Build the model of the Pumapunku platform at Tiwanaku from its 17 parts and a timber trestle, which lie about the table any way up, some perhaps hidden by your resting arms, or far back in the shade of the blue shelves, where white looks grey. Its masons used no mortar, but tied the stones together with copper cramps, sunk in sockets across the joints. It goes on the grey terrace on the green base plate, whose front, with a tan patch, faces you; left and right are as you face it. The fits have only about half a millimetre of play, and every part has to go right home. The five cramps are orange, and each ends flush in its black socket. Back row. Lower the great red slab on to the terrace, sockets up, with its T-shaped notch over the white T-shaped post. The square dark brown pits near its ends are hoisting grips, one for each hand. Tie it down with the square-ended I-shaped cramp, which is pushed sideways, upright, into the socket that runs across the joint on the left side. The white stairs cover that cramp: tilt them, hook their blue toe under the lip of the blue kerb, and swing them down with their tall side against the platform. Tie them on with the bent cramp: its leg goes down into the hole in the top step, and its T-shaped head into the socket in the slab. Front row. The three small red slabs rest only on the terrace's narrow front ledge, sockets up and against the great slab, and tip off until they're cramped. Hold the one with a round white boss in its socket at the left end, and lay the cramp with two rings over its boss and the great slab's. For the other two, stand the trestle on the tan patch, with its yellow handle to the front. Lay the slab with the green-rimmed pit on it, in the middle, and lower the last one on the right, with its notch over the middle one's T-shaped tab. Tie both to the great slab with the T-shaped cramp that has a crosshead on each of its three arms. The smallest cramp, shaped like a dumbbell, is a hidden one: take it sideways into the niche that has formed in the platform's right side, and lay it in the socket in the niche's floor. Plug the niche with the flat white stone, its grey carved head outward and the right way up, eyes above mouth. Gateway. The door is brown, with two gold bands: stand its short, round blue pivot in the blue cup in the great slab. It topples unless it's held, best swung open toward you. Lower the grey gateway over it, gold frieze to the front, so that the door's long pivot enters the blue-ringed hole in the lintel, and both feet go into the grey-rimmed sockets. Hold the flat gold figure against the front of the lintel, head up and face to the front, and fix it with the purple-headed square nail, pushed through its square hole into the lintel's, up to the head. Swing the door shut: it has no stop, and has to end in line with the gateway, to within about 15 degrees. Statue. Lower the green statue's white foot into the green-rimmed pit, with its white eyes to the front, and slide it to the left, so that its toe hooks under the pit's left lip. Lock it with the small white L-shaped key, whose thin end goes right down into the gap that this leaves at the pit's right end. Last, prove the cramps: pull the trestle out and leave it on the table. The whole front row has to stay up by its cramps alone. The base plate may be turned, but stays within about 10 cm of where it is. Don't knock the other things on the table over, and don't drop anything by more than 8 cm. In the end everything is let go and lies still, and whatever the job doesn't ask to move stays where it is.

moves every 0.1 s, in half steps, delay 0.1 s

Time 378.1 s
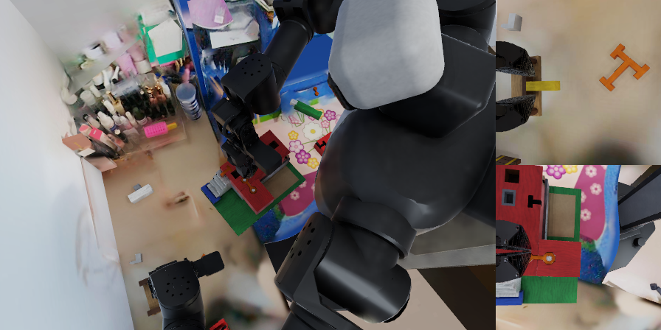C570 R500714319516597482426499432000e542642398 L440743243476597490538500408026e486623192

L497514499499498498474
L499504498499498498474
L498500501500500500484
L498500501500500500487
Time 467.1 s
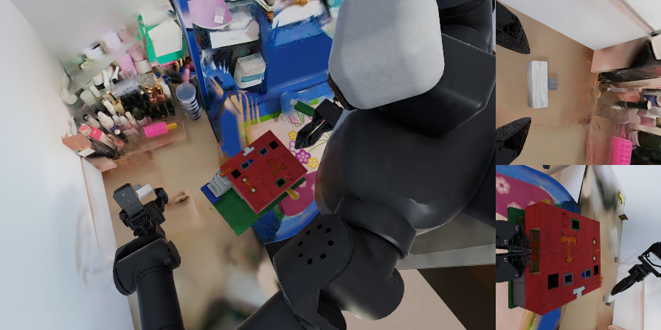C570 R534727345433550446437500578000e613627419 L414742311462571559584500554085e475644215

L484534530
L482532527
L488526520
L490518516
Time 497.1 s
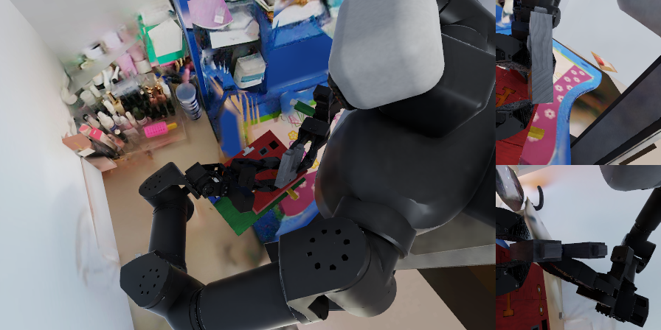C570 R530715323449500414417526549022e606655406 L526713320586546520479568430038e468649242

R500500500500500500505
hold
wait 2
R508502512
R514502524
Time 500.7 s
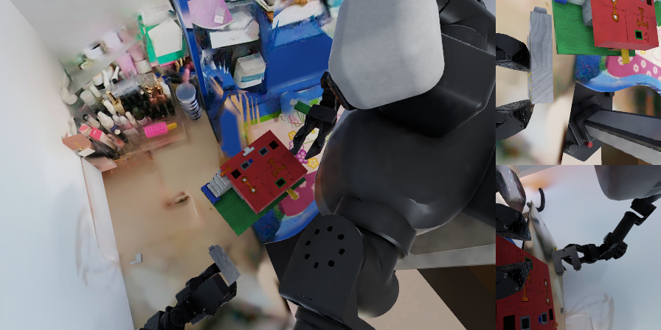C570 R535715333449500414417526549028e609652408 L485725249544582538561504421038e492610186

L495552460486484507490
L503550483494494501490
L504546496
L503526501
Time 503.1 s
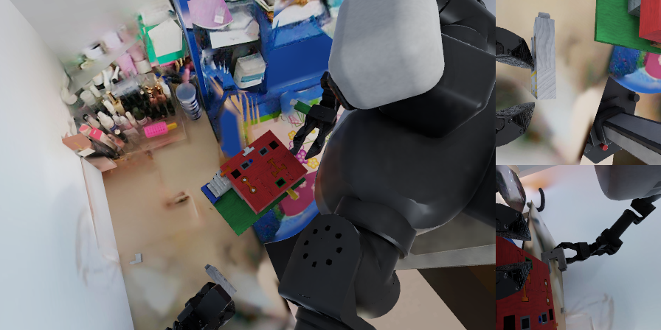C570 R535715333449500414417526549028e609652408 L482735239537587534569499428048e493610185

L482466491
L491482496
L496494500
hold
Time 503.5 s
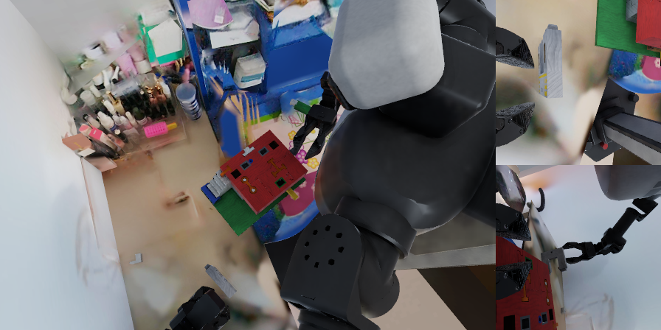C570 R535715333449500414417526549028e609652408 L480730237536587534569499428048e496607184

hold
L482500487496504509470
L466500472488508517470
L444500455481512530478
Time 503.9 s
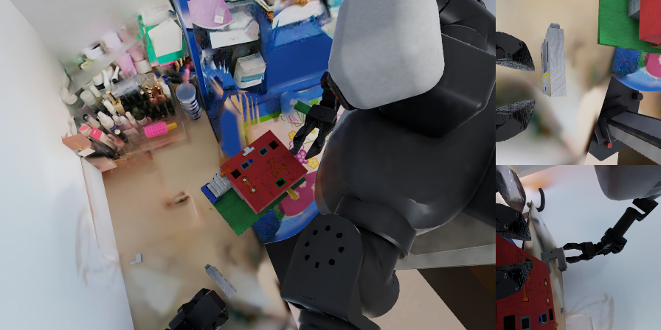C570 R535715333449500414417526549028e609652408 L478730235533589530567500426033e497606184

L431500443476518537493
L422498438473518540500
L420498439474518542500
L420496439474520542500
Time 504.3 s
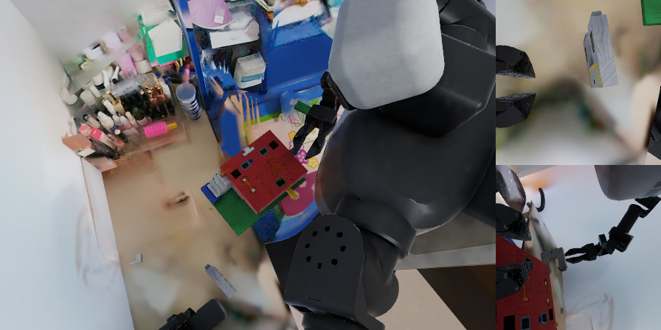C570 R535715333449500414417526549028e609652408 L463731222510599509556502417019e500602182

L422496438473520540500e501478502
L433502447478516536500e492486506
L444510450480516530500
L469526469488508515500
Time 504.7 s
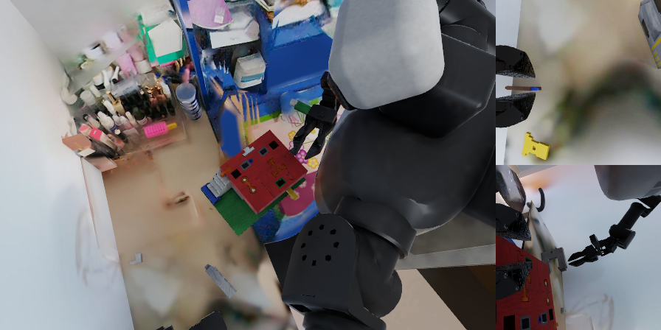C570 R535715333449500414417526549028e609652408 L446731209480598492544501410019e500599183

L491542491
L496528497
L498510496
L498502496
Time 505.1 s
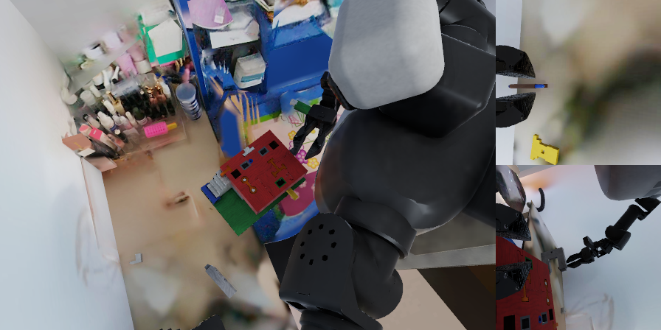C570 R535715333449500414417526549028e609652408 L443736207477597489542500409019e497602183

hold
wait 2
L496520497
L491540496
L493548495
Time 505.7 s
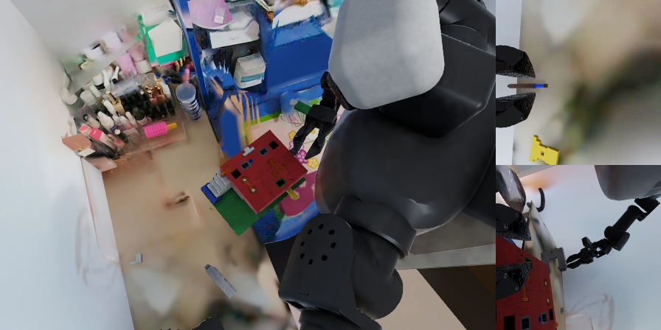C570 R535715333449500414417526549028e609652408 L442739207477597489542500409019e496604184

L492546493
L493534495
L496526496
L496512497500500500481
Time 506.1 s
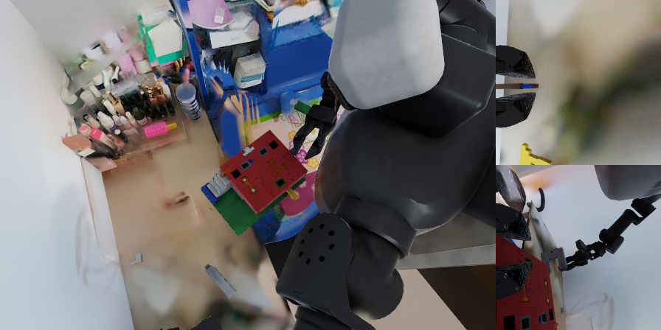C570 R535715333449500414417526549028e609652408 L441747206477597489542500409019e492610186

L501504497500500500481
L500500500500500500489
L502500499500500500494
L502500499500500500494
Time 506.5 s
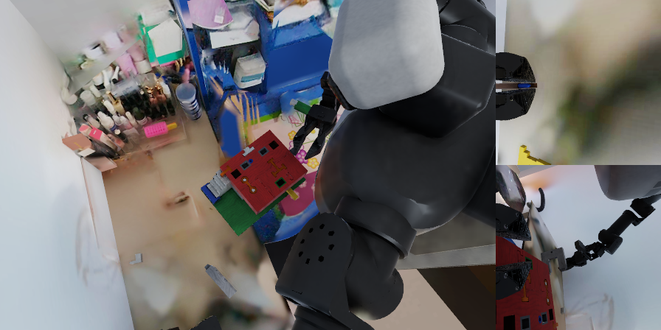C570 R535715333449500414417526549028e609652407 L440748206476597489542500409007e492610186

L502500499500500500494
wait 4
R502502499505500511519 L500478500
R504504496512502523519 L500456500
R508500485514504536514 L498438523504502498494
R515496477516506546505 L505432549509506496494
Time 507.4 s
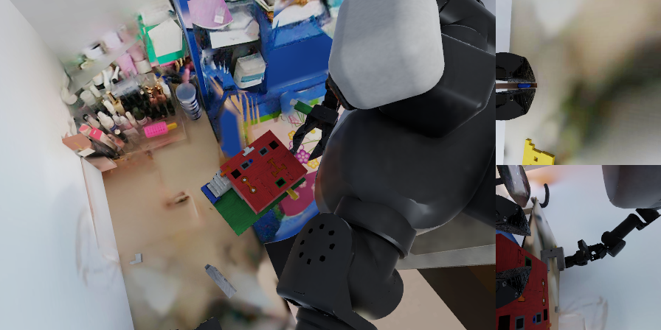C570 R537714333449498414415512551044e609654406 L442743206478597489542499409007e494607185

R520490470515508544500 L512460586516514492494
R523482466514510538500 L519488609519518488494
R521478485525514532500 L524502624521520483494
R521476501533516530500 L523502625521522483494
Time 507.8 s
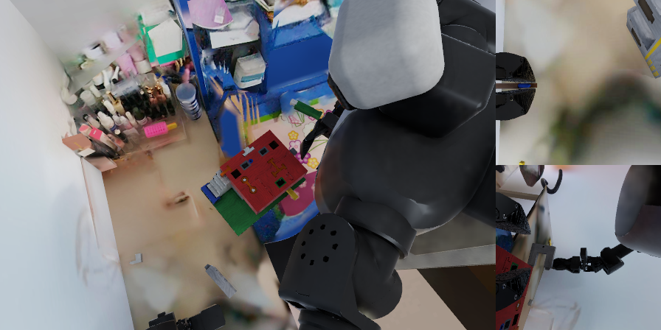C570 R542712326446494416419479554046e613657401 L447737223486599501533506406007e495605185

R515462526547508526500 L516500622520522486494
R512448532555502520500 L518498621520520486494
R495432530553492507500 L523494621520520486494
R485430510548482494500 L527492616519520484494
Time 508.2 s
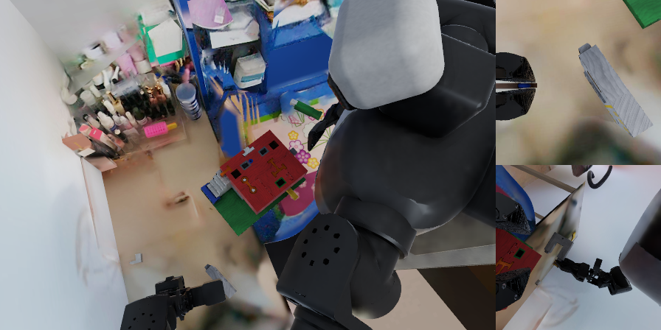C570 R545707331442516420426449544046e624637409 L453737248500599517519516403007e489612189

R463438503544478485500 L535484614521520483494
R453448499541474479500 L541476612521520485494
R438448506538472486500 L552468604521522483494
R430448517538470490500 L560462597521522483494
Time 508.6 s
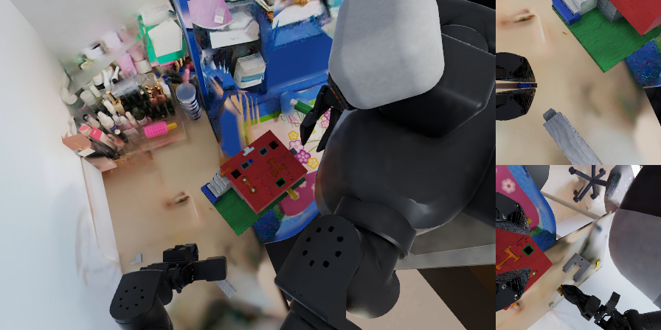C570 R539698333461550423413452513046e622617417 L463734270516594529508528404007e483619194

R412446531535472494500 L563456589521520485494
R399440540532474497500 L570452586521520483494e492532515
R402450532525478501500 L574446584522522482494e493536517
R411458515518480500500e402622480 L575444583522522482494
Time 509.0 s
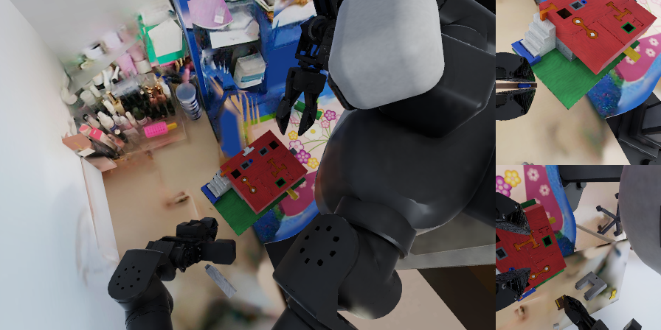C570 R524690340482571432409461484046e614629417 L478725287533586538498541409007e480625198

R445490492509488500500e433588478 L574442579522522482494
R467510474 L573440582522522482494
R492516484 L568440582522522482494
R496502493 L568442582522524482494
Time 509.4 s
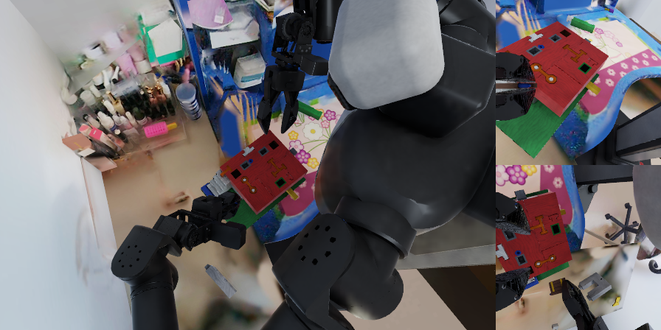C570 R515689339487575436411463475046e603644414 L494713303552573544492556417007e477632204

R496498500 L567446580521522485494
R496498500 L570446581521522483494
R496498500 L569450570519520484494e492554560
R496498500 L564454564517518485494e497550557
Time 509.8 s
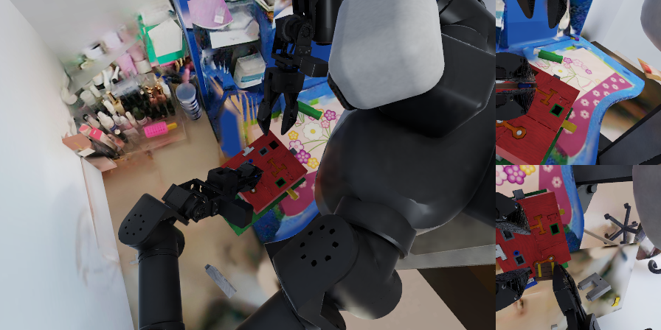C570 R515690338487575436411463475046e602645414 L509702319567559544487568428007e473640215

L546464546512514489494
L531474534510510493494
L513486516505504497494
L504496507
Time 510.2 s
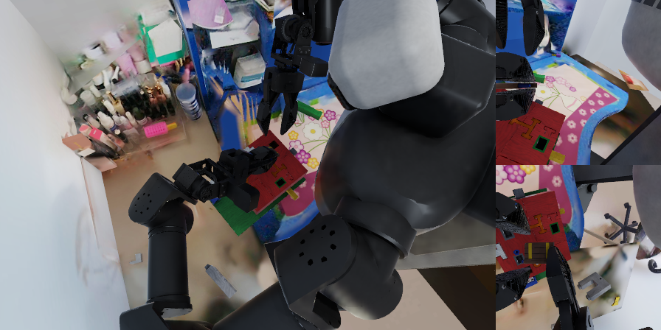C570 R514689338487575435411463475046e602645414 L518696327575551542486575435007e472647223

hold
hold
hold
L499498503
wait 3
R497516486
R495530471
R500536464
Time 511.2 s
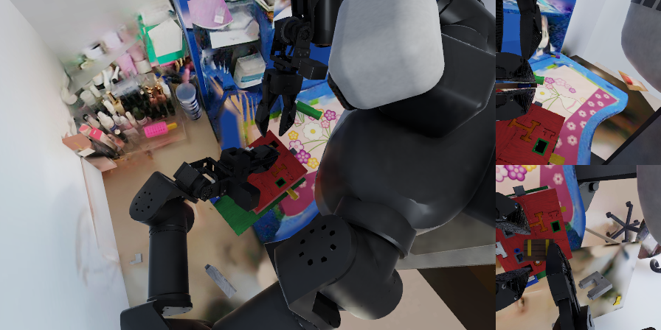C570 R513691337486576436411462475046e601646413 L518696328575550543486575436007e472647224

R501536466
R501528475
R501522479
R502512490500500500460
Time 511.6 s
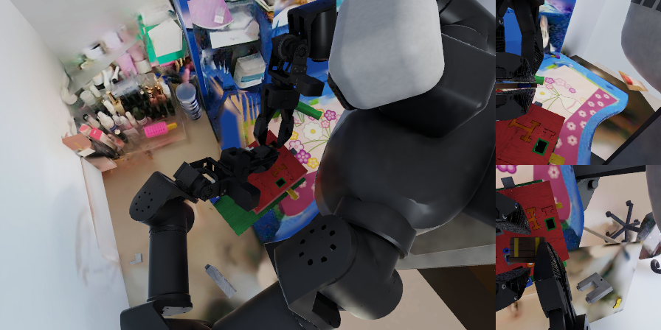C570 R512697331486575436411462475046e599651410 L518696328575550543486575436007e472647224

R504504496500500500460
R503500496500500500463
R503500496500500500463
R502500499500500500463
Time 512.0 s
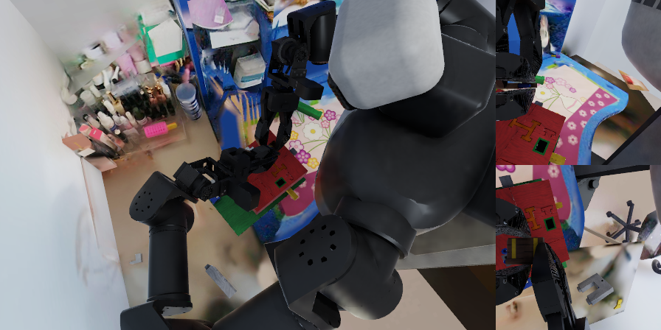C570 R512698331486576436411462475037e599652410 L518696328575551543486575436007e472647224

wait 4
L500498500499500498514
L500498500499500498506
hold
L497504499
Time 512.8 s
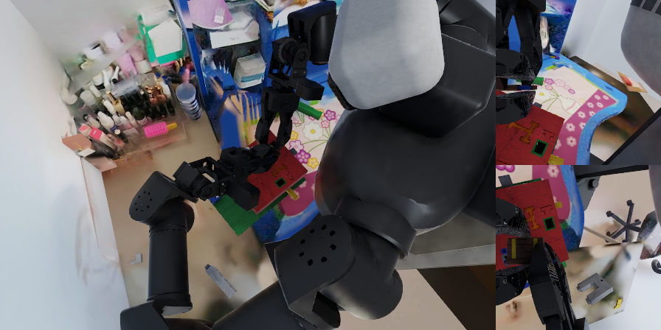C570 R512698330486576436411462475037e599652410 L518695328576550543487575435013e472647224

hold
hold
L489496492
L480488488
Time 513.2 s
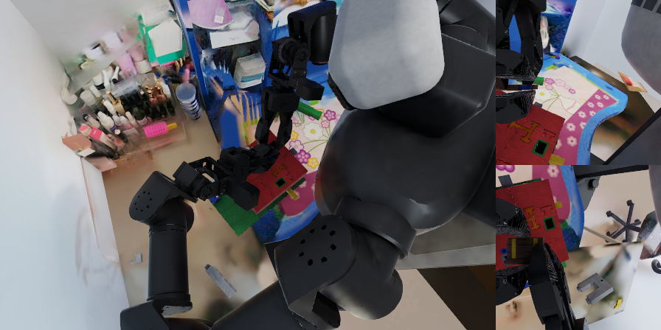C570 R512698330486576436411462475037e599652410 L518695328576550542487575436012e472647224

L463480480
L454474476
L459478480
L468486485
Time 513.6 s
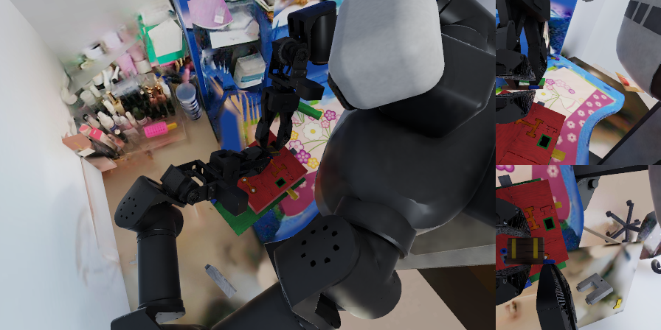C570 R513698330486575436411462475037e599652410 L512691324576549542487575436012e471644222

L482494491
L489500496
L496500497
L496500497
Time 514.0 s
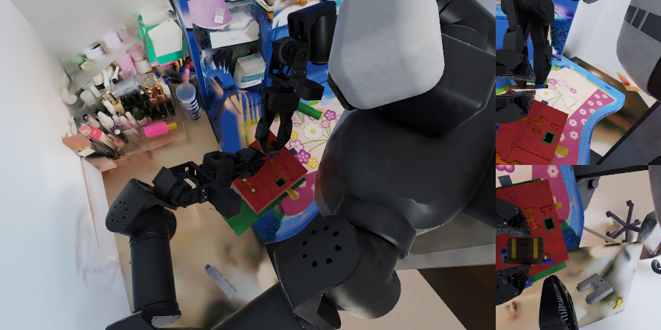C570 R513698330486576436411462475037e599652410 L509690323576550542487575435012e471642221

L496502497
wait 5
R494504496489504496490 L482504487496492502500
R487508493479510495490 L465508475492486502500
R479514490470518493490 L443514457485476501500
R476518488464522491490 L428516447482470500500
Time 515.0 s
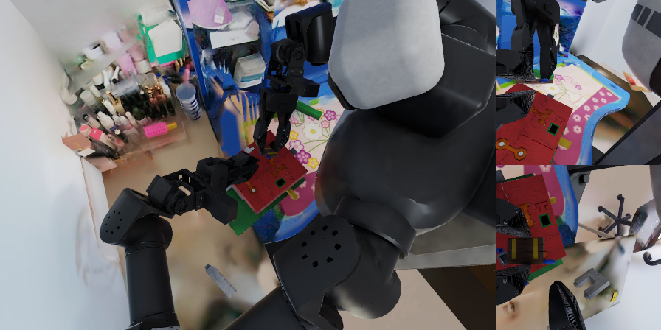C570 R511699329485569429409462483037e600653409 L503691319572553546491572431012e472639216

R478522491458526488490 L416520435479464504500
R478520491453528488490 L415520433479462504500
R479522495453528488490 L420518435481464503500
R481522494453528488490 L426518438481468503500
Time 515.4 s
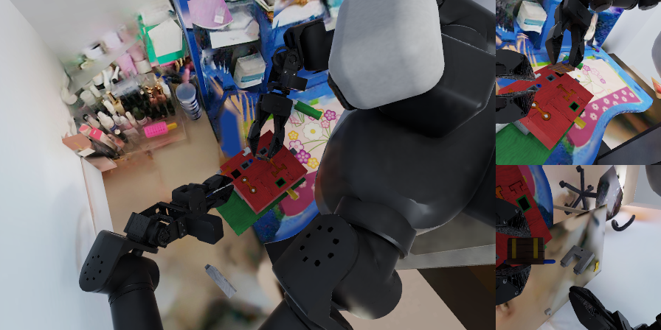C570 R506702327474545414406468511037e604658404 L486695306558561554509562422012e476629203

R482522496453530488490 L446514455486476503500
R484520495454532489490 L464510469492482502500
R490518507454532489490 L487502487496492500500
R498516519455530487490 L497502495
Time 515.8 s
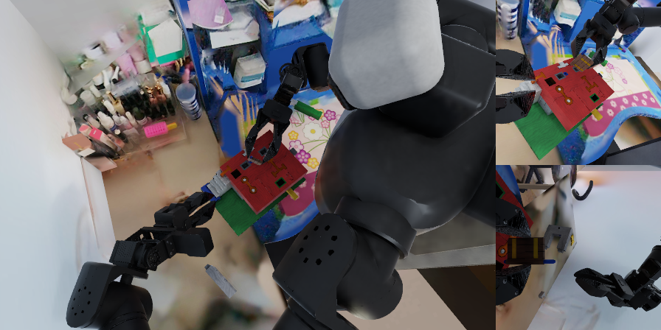C570 R502705326458517411410483540037e607665395 L476697297548567557520555419012e480622197

R501530529468524489490
R504540530477518494490
R502542517489510496490
R500542504
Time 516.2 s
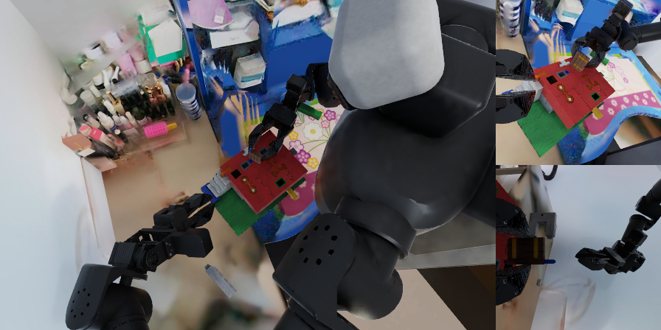C570 R502711331445501416416499555037e610670387 L476697297548567557521554419012e480622197

R498520501
R496504502
R498496501
R497498499
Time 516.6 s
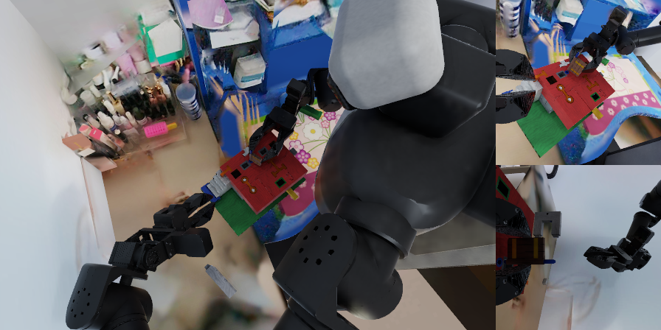C570 R503715331444501417417499556037e608671385 L476697297548567557521554419012e480622197

R497496499
R498496501
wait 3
R498502501498502501490
R498506501
R500512500
R502512499
R500510500
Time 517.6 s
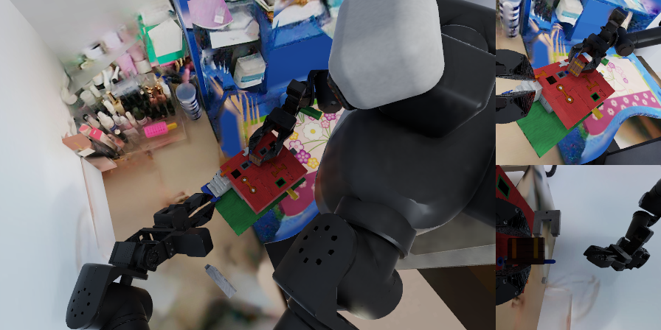C570 R502716332444500417417499556037e608672384 L476697297548567557521554419012e480622197

R500508500
R500508500
R502510499
R501508497
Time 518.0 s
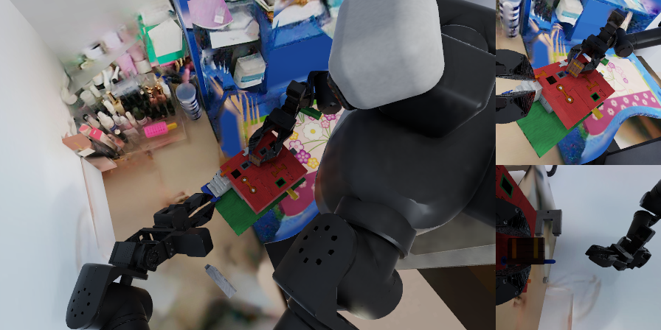C570 R502717332444500417417499556037e607673383 L476697297548567557521554419012e480622197

R501504497
hold
hold
R502496499
R502488499
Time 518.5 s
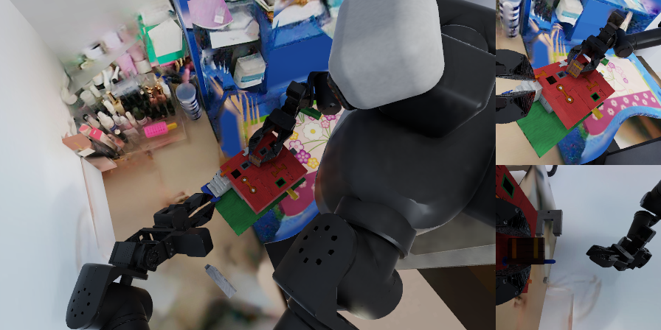C570 R502717332444500417417499556037e607673383 L476697297548567557521554419012e480622197

R503488501
R504494500
R503504501
R503510501
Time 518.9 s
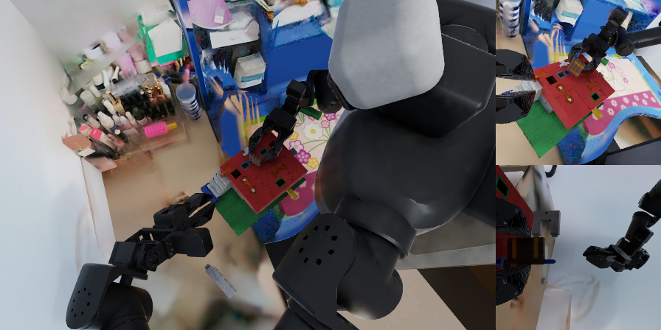C570 R502715331444500417417499556037e608672384 L476697297548567557521554419012e480622197

R503510501
R500506500
R500504500
hold
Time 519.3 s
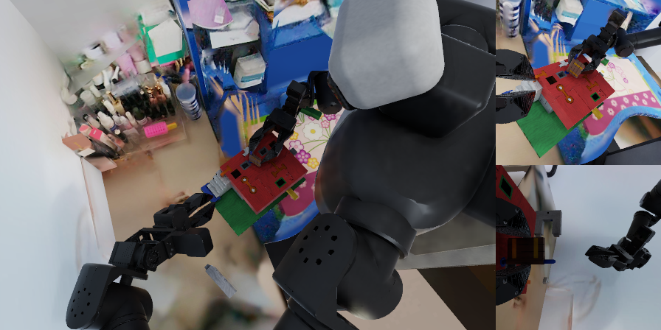C570 R502717332444500417417499556037e607673383 L476697297548567557521554419012e480622197

R502504499
R500504500
R500504500
R500506500
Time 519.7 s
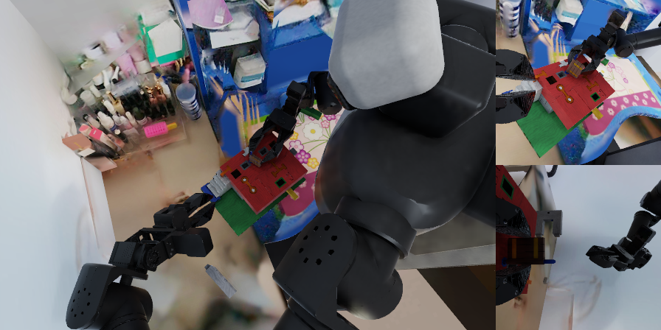C570 R502717332444500417417499556037e607673383 L476697297548567557521554419012e480622197

R500504500
hold
hold
hold
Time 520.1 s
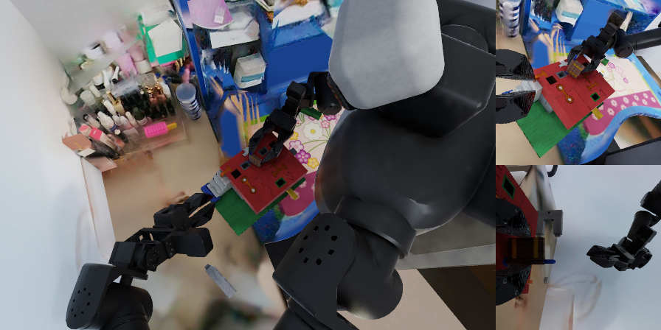C570 R502718332444500417417499556037e607673383 L476697297548567557521554419012e480621197

L502504486501488493521
L503508471501476488521
L507522443497464481515
L512524431497454477506
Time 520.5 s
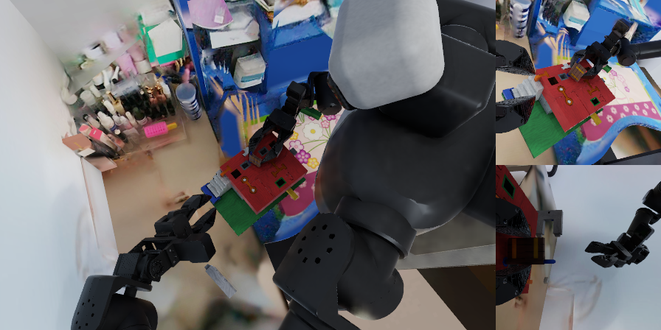C570 R502718332444500417417499556037e607673383 L476698294544563564534554423030e483618193

L518532415495448476500
L525532411494446474500
L527532412495444473500
L527530415496444475500
